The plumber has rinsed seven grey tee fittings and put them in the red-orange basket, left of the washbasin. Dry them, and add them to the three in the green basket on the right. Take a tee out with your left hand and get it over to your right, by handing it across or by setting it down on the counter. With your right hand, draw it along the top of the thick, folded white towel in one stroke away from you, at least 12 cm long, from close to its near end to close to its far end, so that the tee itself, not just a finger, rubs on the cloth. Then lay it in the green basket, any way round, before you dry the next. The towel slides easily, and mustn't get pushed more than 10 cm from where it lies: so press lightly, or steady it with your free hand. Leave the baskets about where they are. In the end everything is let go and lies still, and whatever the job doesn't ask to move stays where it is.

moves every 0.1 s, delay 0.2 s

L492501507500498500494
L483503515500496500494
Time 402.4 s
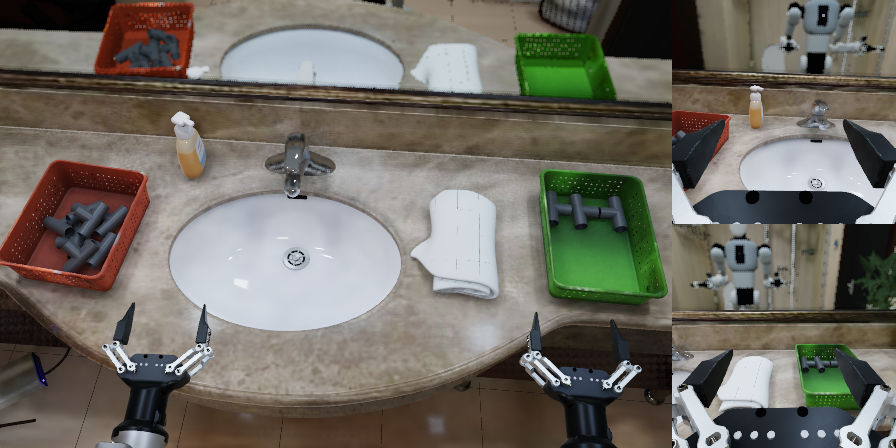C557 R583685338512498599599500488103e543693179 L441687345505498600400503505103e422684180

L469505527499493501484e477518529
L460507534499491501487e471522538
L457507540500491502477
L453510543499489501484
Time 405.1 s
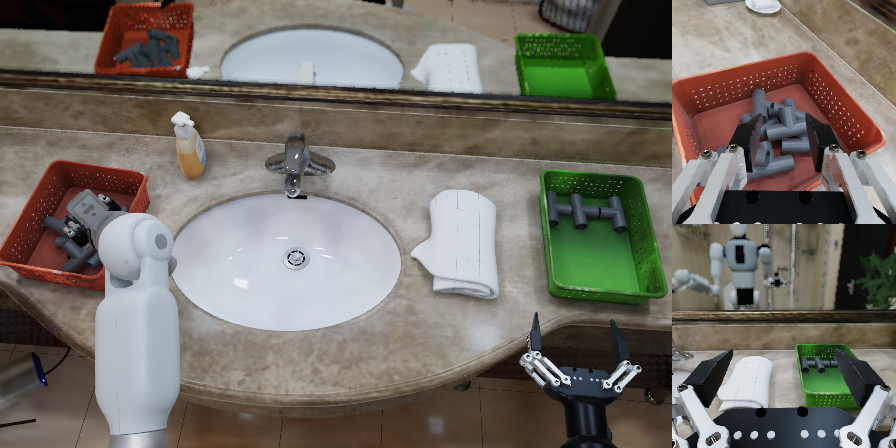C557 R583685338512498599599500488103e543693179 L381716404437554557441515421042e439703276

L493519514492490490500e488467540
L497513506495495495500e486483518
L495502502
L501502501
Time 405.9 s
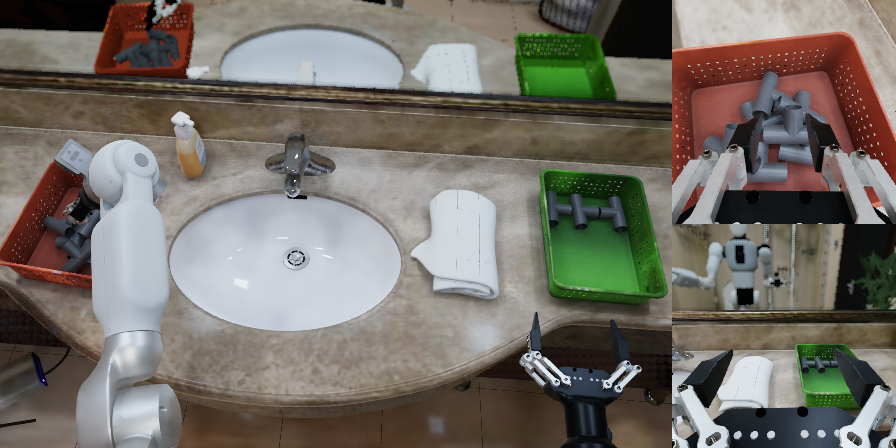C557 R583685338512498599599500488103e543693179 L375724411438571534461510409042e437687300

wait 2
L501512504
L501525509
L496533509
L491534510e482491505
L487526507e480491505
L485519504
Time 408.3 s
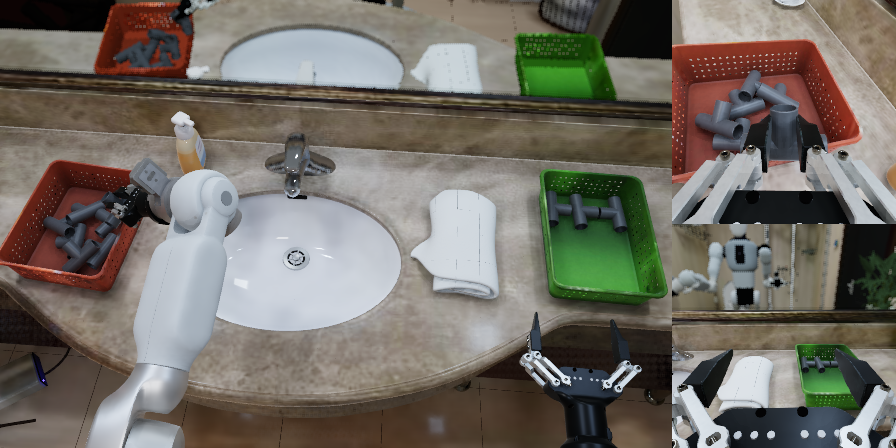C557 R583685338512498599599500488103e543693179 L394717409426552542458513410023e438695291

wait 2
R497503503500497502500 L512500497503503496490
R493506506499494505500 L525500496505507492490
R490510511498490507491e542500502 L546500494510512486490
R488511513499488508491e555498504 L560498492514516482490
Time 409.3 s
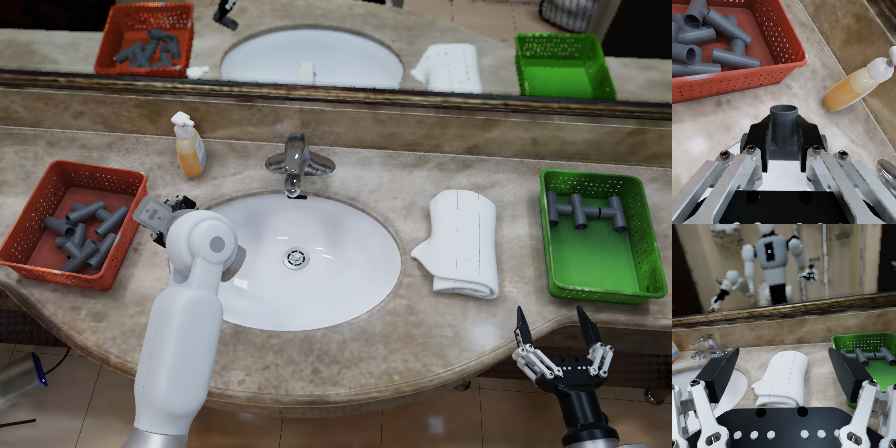C557 R575690344489500599598518511090e561694182 L423719405459560568445544429023e438705272

R481520520498482512485 L570496488507517479490e491506472
R481519521497482513490 L568499486504516479490e485503479
R482519522497482513485 L568497488502517480490
R483517522498482512489 L570500487500517480490
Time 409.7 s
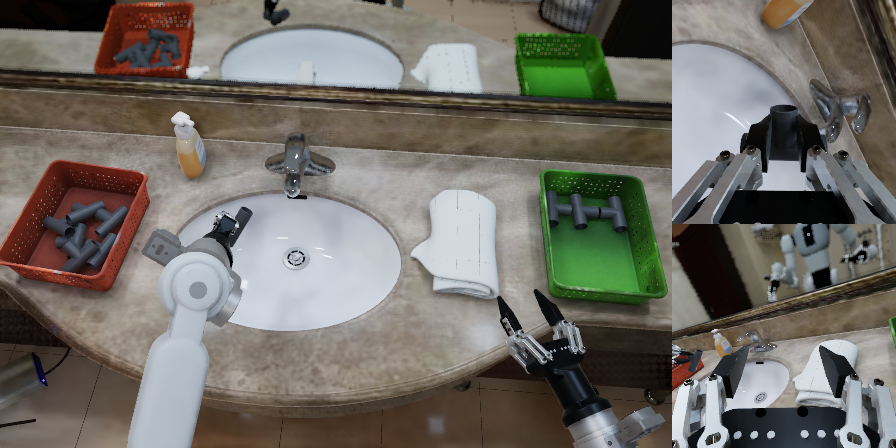C557 R567697352463498593586537535073e576697194 L453718399498559581448568449023e436709259

R482519522498483512485 L569499488497516480490e495499502
R482518523498483513490 L568500487494516481490e490497510
R482518523497482513485 L566500489492517483490
R483517524497483513490 L569502489490518482490
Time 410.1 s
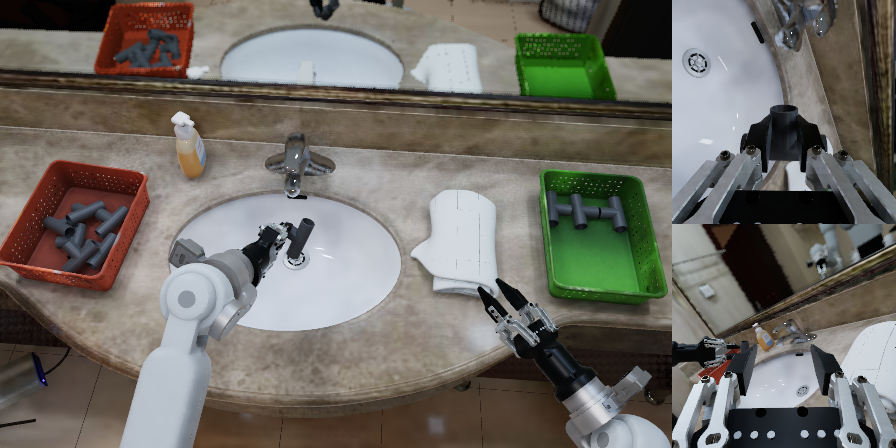C557 R559704359441490580565553554056e584700212 L483717392536556574459581458023e434709258

R482512524498486510489 L570501490487518482490e502491532
R480509524498489508493 L568502490485517483490e498487539
R482502519499494505500 L563503491484517486490
R485498515 L562505489484518486490
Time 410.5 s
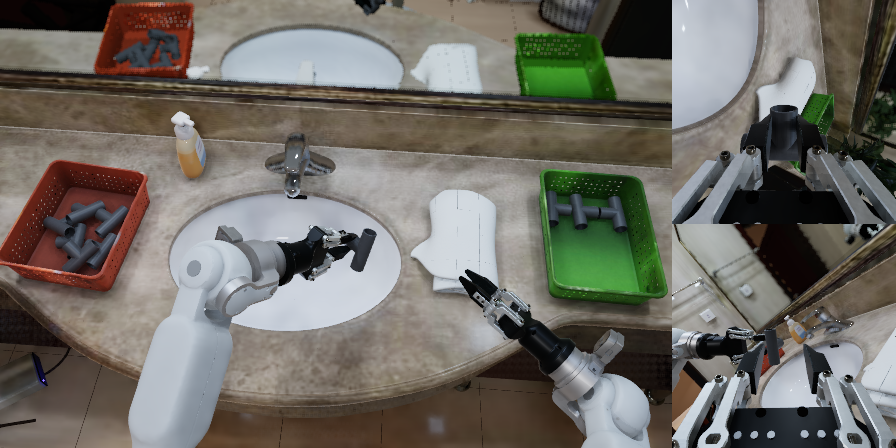C557 R552710367427481565542564565042e586701232 L513717386568553551470583453023e436706267

R486496512 L548503493488513489490e505484534
R484496512 L533506496491509493490e495485527
R482495514 L513505499495504498490
R480494515 L504503501
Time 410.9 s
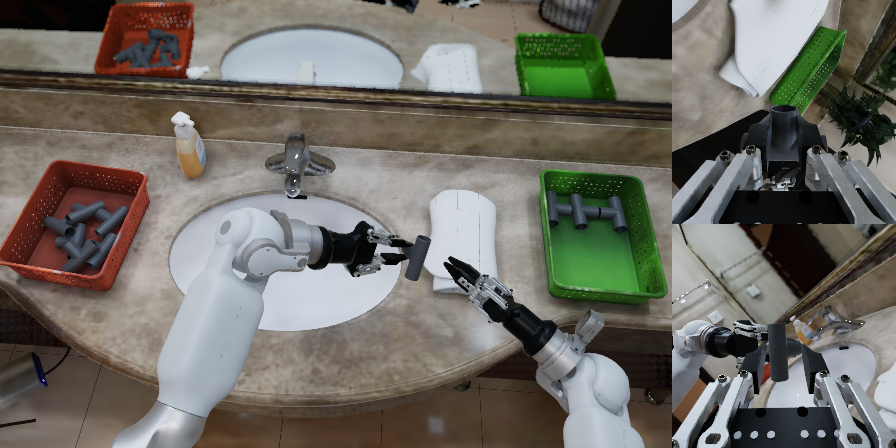C557 R545709374425479563538565566039e584702241 L537717380586547522473577443023e439700282

R481494513 Le482495506
R483495512 Le477493507
R489497507500500500462 L497501500
R494498503500500500462
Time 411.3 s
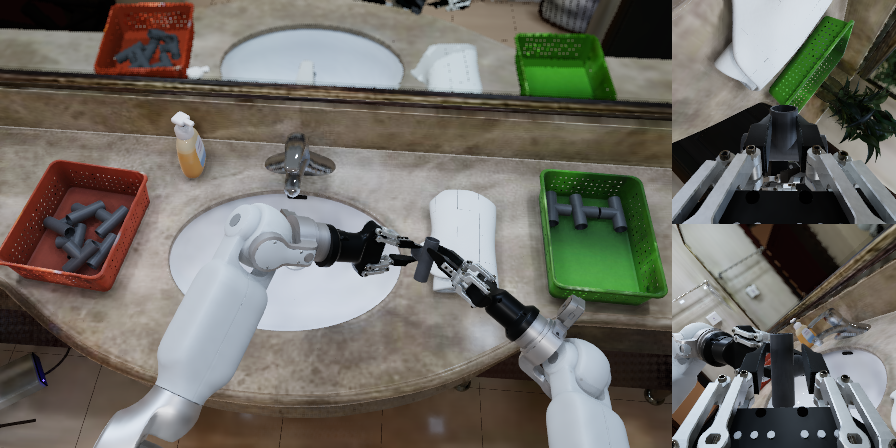C557 R539708379425479563538565566039e581703245 L538718380586547521473576441023e436698285

R498499501500500500474 Le488495504
R499500501500500500478 Le489495504
R499500500500500500478
R499500500500500500478
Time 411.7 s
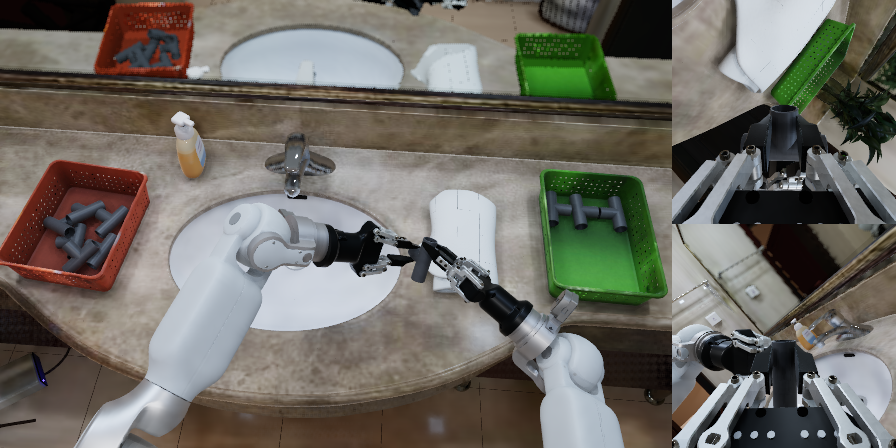C557 R538707380425479563538565566023e580703246 L537718380586547521472576441023e432697287

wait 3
R499501500500500500504 L501499499501501500517
L500499499501501500517
R509505503500501498500 L495496498500500499514
R520509507499502496500 L488494498e480495500
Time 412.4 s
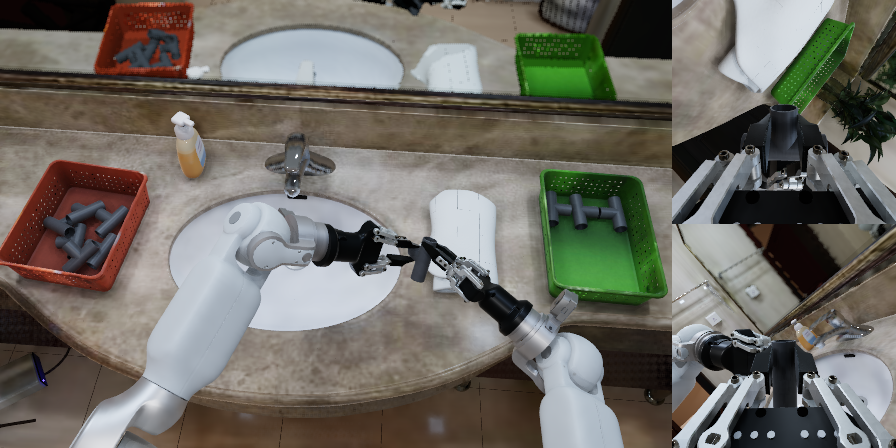C557 R537707380425479563538565566023e580703246 L537718380586547520472577442029e430696288

R523510510498508487500 L478492496501500501500e474494499
R521510511497513479500 L473491495503501503500
R515506505498514475500 L497503502508504505494
R513507504497515473500 L520521509512506508494
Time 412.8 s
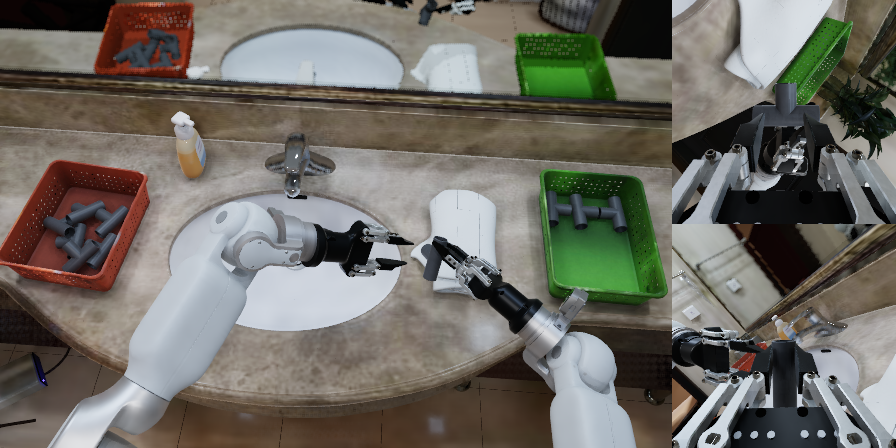C557 R544712384429491570552561560023e583702244 L532715379586547520471577443038e425695288

R511506504497516473500 L536530510512507508488
R510504504497515474500 L534532512512507508488e513486523
R509505505497515474500 L533533513511506509488e511482526
R508505506497515473500 L531534515512506510488
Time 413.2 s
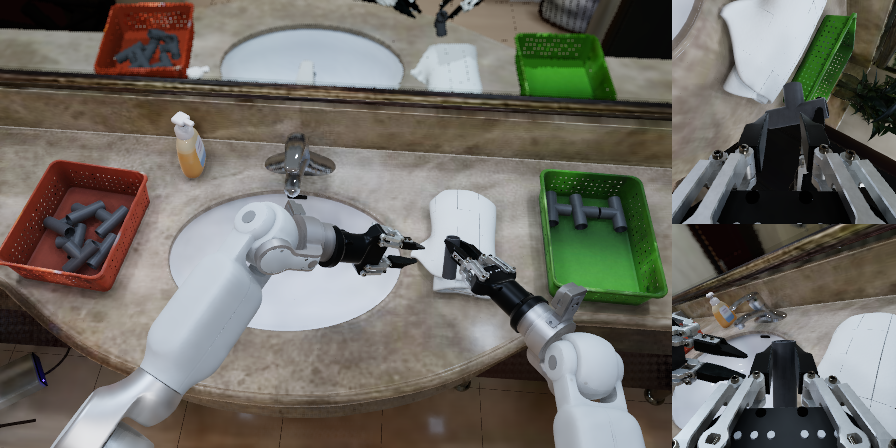C557 R551717387451522584584538539023e585702234 L540722382583551522459583461028e429693292

R505505506497514474500 L529532513510506508488
R505505507497514475500 L524533510508505506490
R505507509497514476500 L510532507504502504494e507487514
R502510510497513478500e487503522 L501531502e498489511
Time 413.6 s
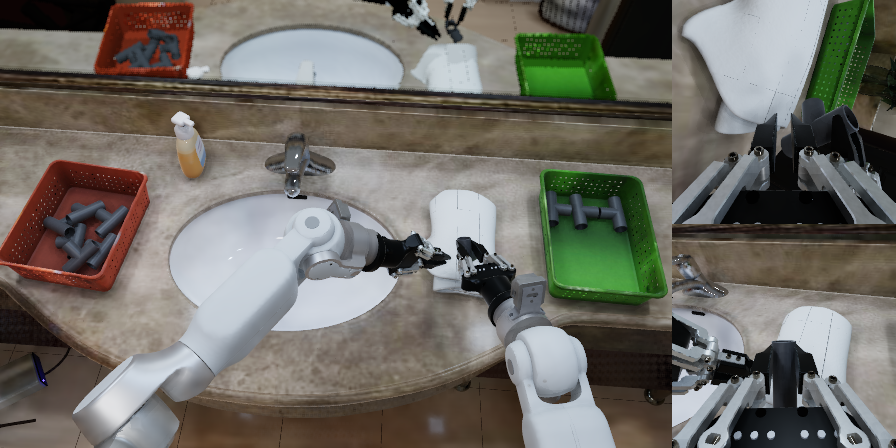C557 R558722390486542590599502515023e582703234 L554734386579556524448583480012e436687300

R498517509499506487500e496500516 L493526504
R495523508500501495500 L493523503
R501521505 L493518501
R499514504 L493513500e491491508
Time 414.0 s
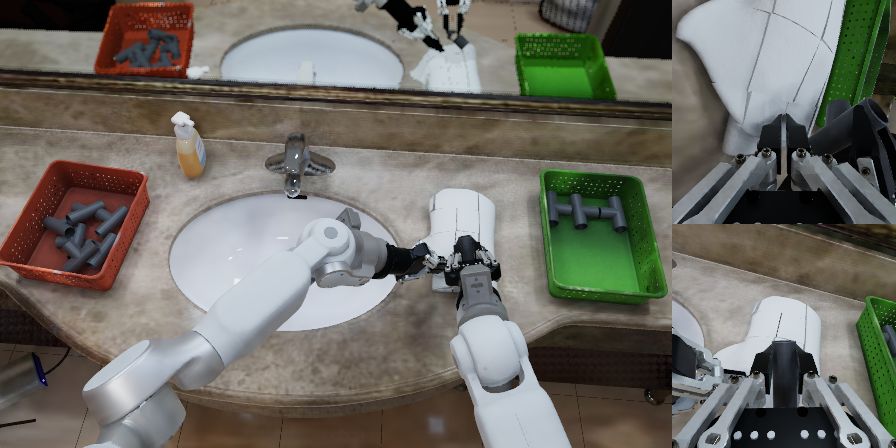C557 R560727393510545589597477501023e578705240 L557742387580556524447583484006e438683304

R502508519e506495520 L493511499e489488510
R503505533e506491534 L492511499500500503500
R506501542 L493511499
R507501543 L493511499
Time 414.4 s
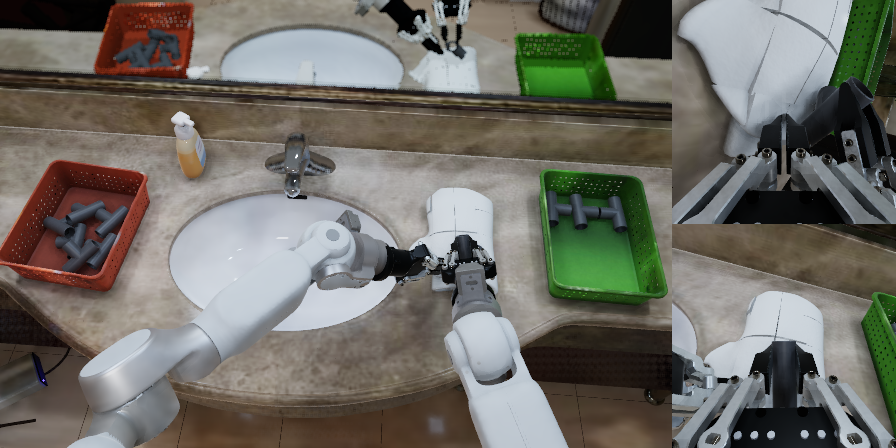C557 R560731399511545589597477500023e577704245 L557743387580555524447583483005e437681306

R504500543 L493510499e494492506
R502498543 L494510499e493490508
R503502543 L493511499
R504506542e496481540 L494510499
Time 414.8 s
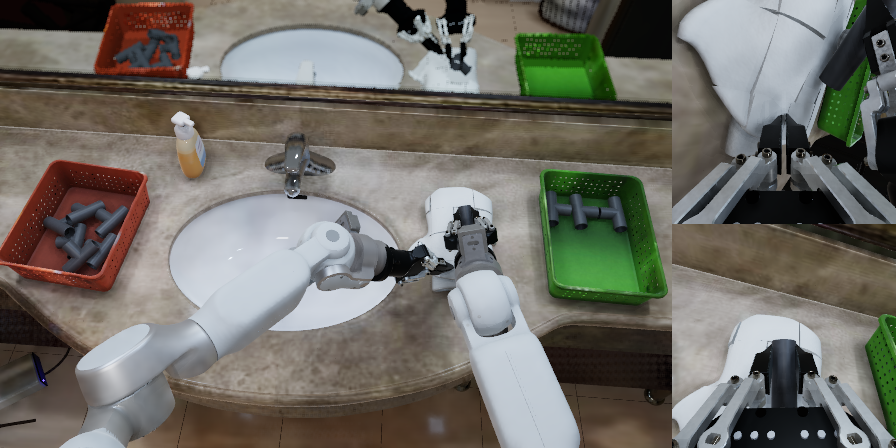C557 R564731416511546588597477500023e577700261 L557743387580555524447583483005e436679307

R504510541e495478540 L494510499
R506508542 L493511499e496494504
R507507542 L493511499e495492505
R507508540 L493510500
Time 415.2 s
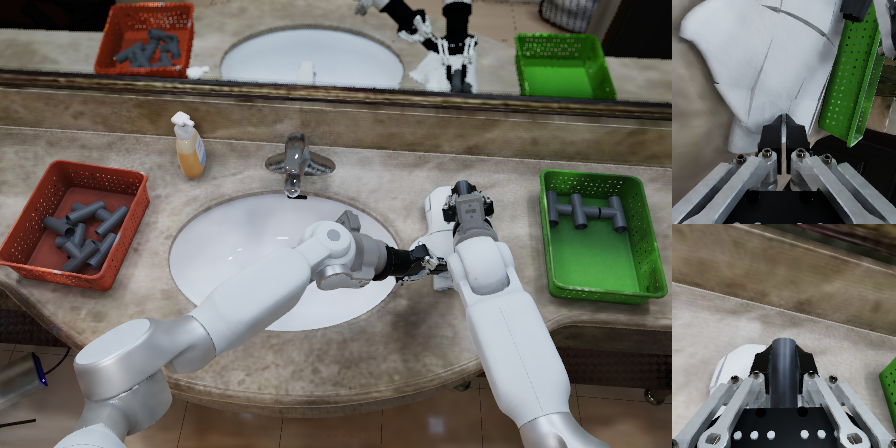C557 R565733432510545589597477501023e574693276 L557743387580555524447583483005e435677309

R507502528 L495506500
R505495518 L497501501
R501483507 L497490501
R499475500 L497480501e489489506
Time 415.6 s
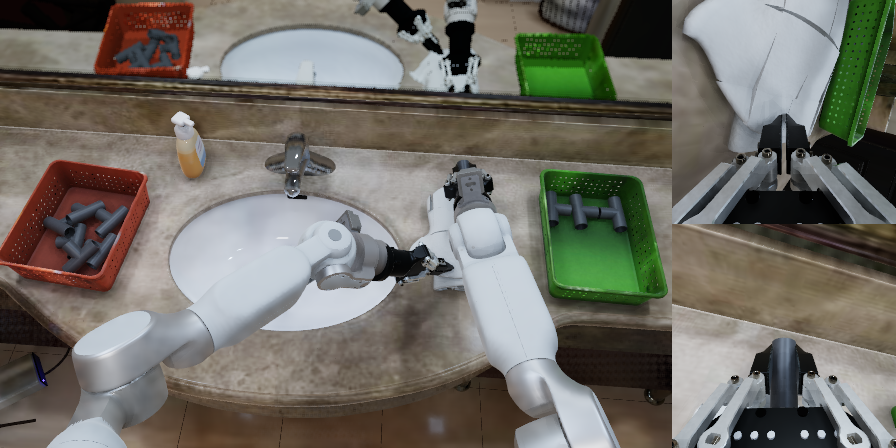C557 R567734445511546588597477500023e570684290 L557743387579556524446583483005e434675310

R515471490499498499500e531499490 L483461499500499501500e470485504
R532473482496497497500e544496485 L470450495501498502500
R553480475494495493500 L448456498500495504509
R558487472494494493500 L437468497498493506509
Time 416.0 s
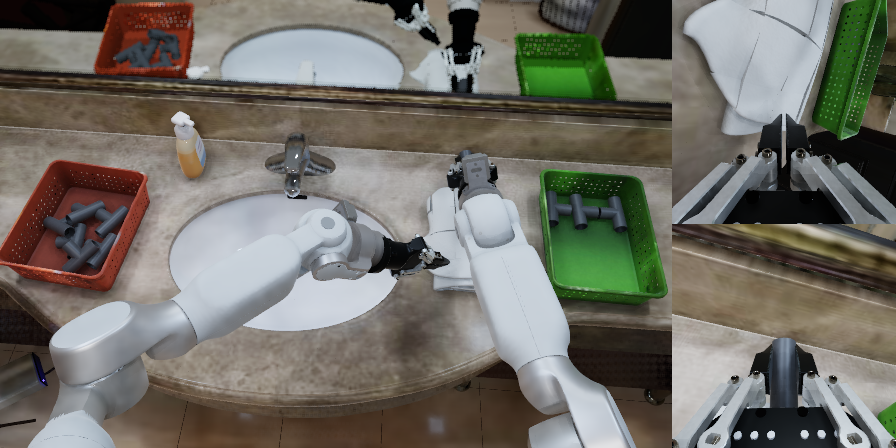C557 R570726444509548587597477503023e575682288 L552734387577559525444581481005e426671311

R566495469493495493500 L426479501498490508514
R566498469492495493500 L426482501498490509509e458497477
R564499469492495492500 L427484501498490509513e464500475
R566501469492495492500 L427485502498489508509
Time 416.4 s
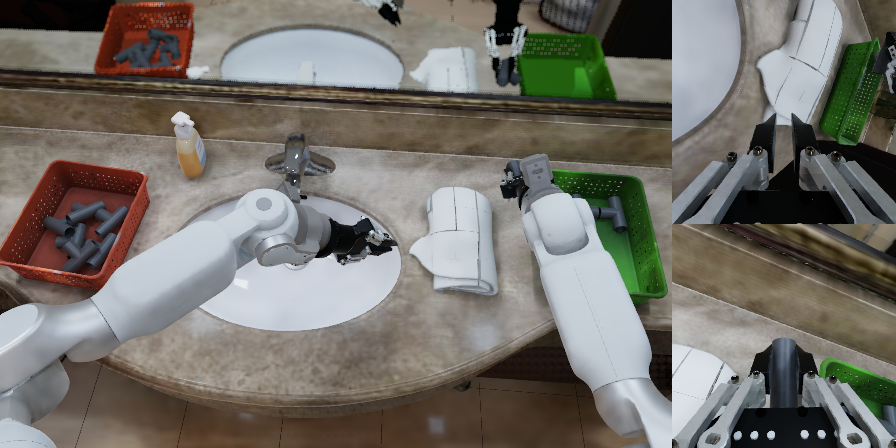C557 R591722431506557582594470514023e595678279 L523723388566568532438573472018e405665307

R565502469492494493500 L424488502497489509511
R566503470493495492500 L423489502497490510507
R564504471493496492500 L423490504498489510509e478498478
R558506472493496493500 L423493504498489510506e482504477
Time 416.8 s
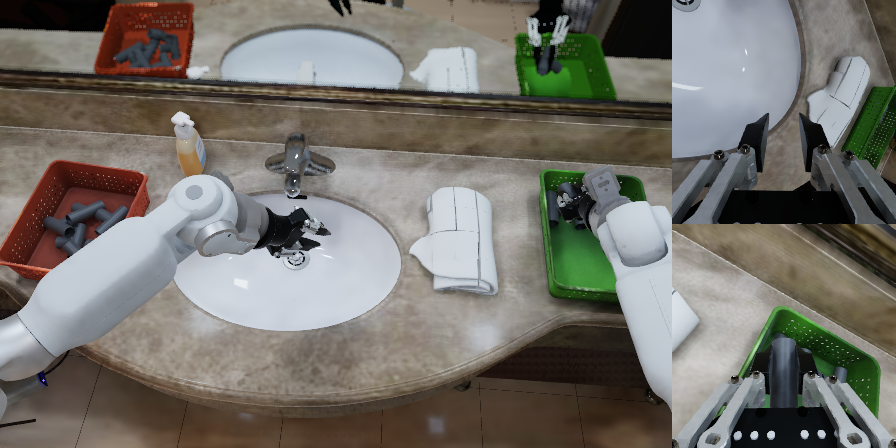C557 R614723418504565575589464526023e610669271 L492719389551578537433563460031e390662298

R546503480495497495500 L424499501497489509507
R535502485496498497500 L420500503497489509505
R517500493 L420502503497488509505
R509499497 L420502504497488510500e489498485
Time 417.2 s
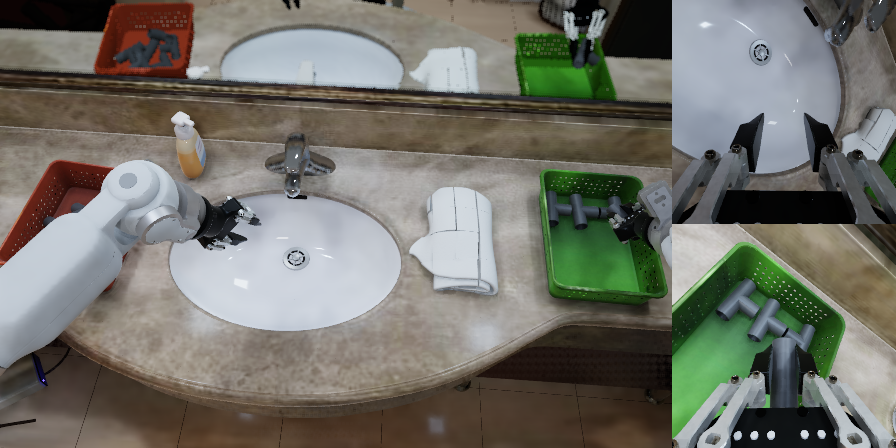C557 R633725407505571570585460535023e618662266 L460717391532585541432551448039e382660290

R502499500 L419504504497488510500e492500487
L420507503497488509500
L417509502496488510500
L418509503497488510500
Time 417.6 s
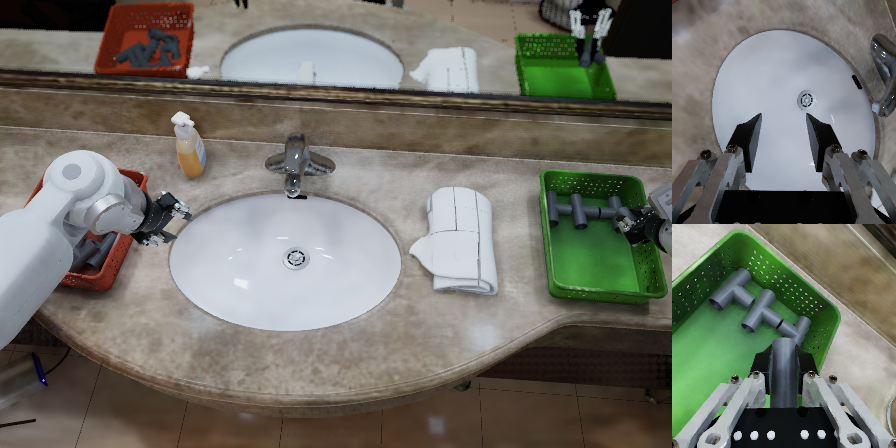C557 R636725406505572569584459536023e619661266 L428718394513590542435540435043e376657285

L421509503497489510500
L424510501497489509500
L440507501497491507500
L453506500498493505500
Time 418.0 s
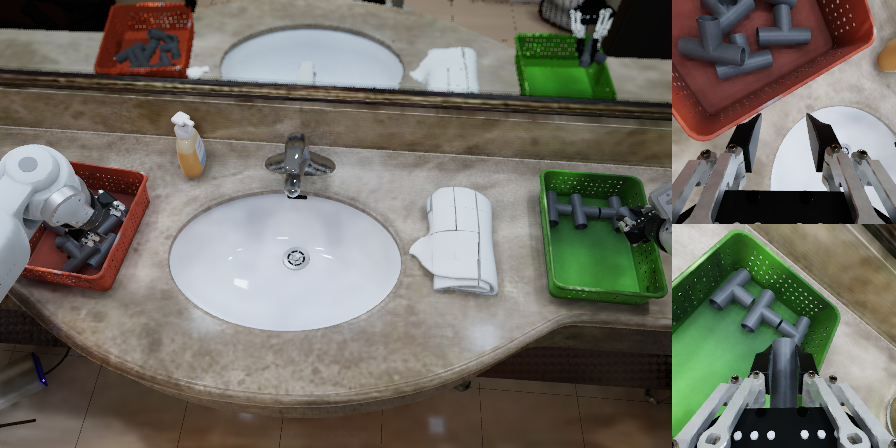C557 R636725406505572569584460536023e619661266 L396722396494592539440528425043e373654283

L476503501499496503500
L491502500
hold
hold
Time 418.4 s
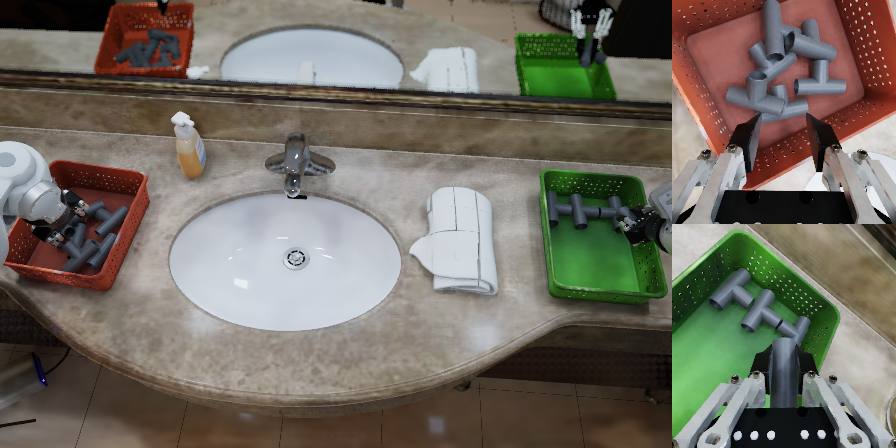C557 R636725406505572569584460536023e619661266 L381724397485592536445522420043e373653283

hold
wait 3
R500512502500500500490 L492504497499503503500
R500525504 L483508495497506506500
R498539505 L479524494496507508500
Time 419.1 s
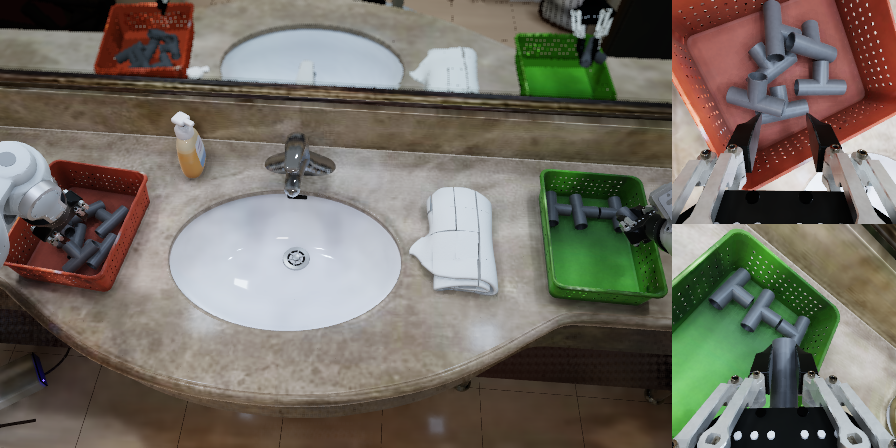C557 R637726406506572569584459536023e618662267 L380724397484592536443521421043e373653283

R497546505 L479536496496506507500
R498543504 L488538498497504503500
R498537504 L492530501
R498520503499501500524 L494522503
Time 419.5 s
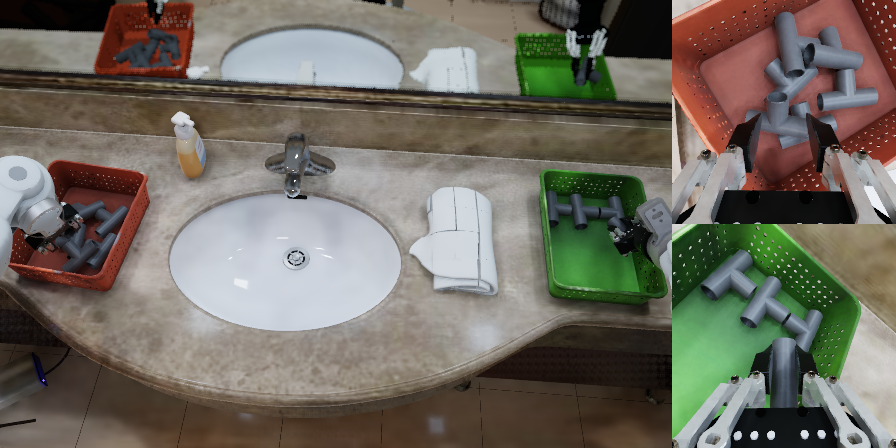C557 R637739409505572569584459536023e614665270 L373733397478591534435513425043e374654284

R498507501500501500524 L496520503
R498500502501500500519 L497512501499499500460
R498501501500500500506 L498505499499499500460
R499494494 L499502499500500500469e498493501
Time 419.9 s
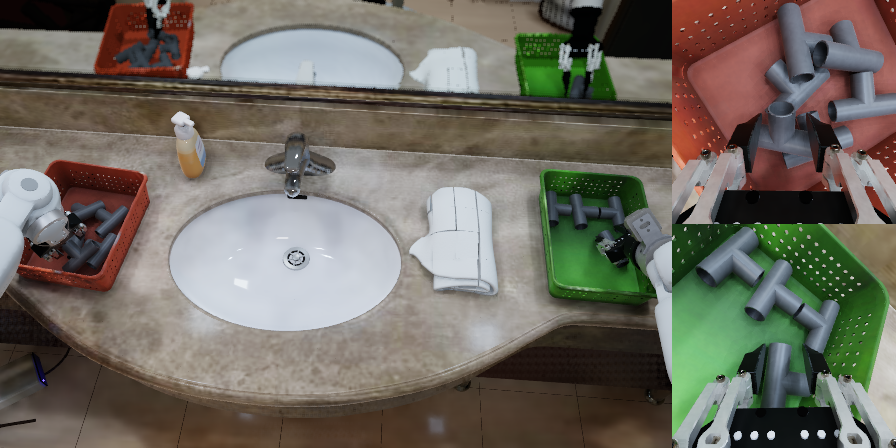C557 R637746409506572569584459536043e610667273 L371742398478591534435512425037e376656286

R497486489 L500501500500500500479e497492501
R499468487 L501490497500500501479
R500455487 L503478496500500500479
R499446491 L508457495
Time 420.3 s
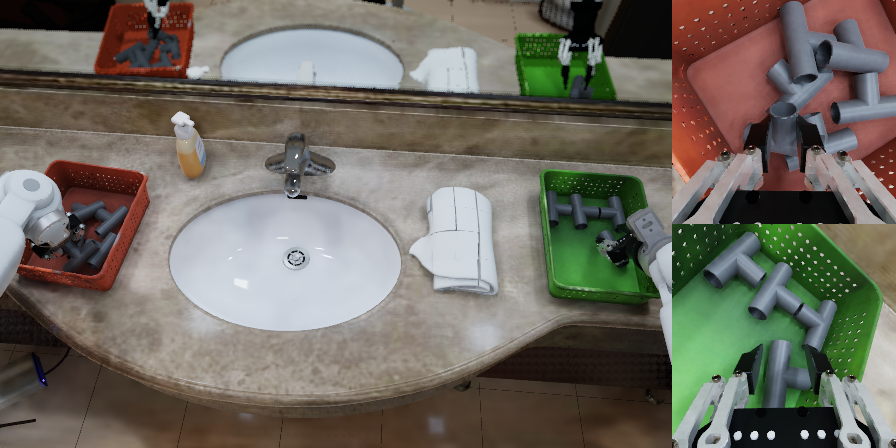C557 R637742406506573568584459536046e613666269 L371742398478592533435512425022e376654286

R498447492 L512443493
R497459494 L536448495506509492490
R498469497 L558461496510516484490
R498486499 L563479493511518481490
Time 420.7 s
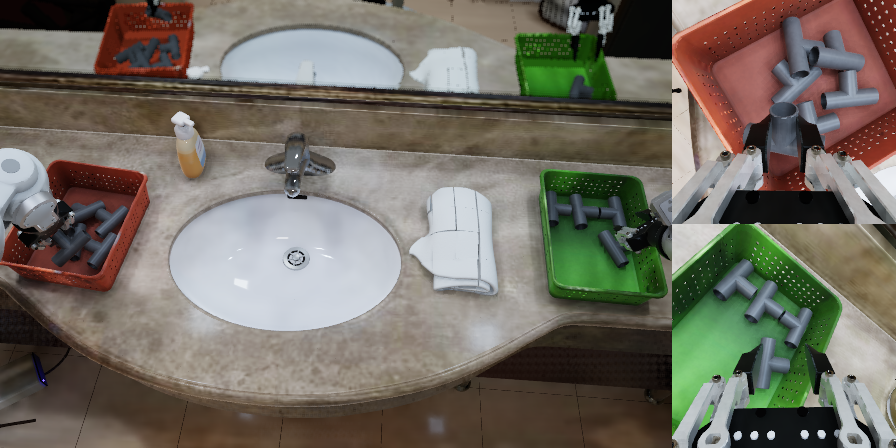C557 R637721402506573569584459535046e621660262 L378722395484592537433517428022e370649280

R499494501 L565489495512518480490
L548497493508514486490
L533499494505510490490
L516499497502505495490
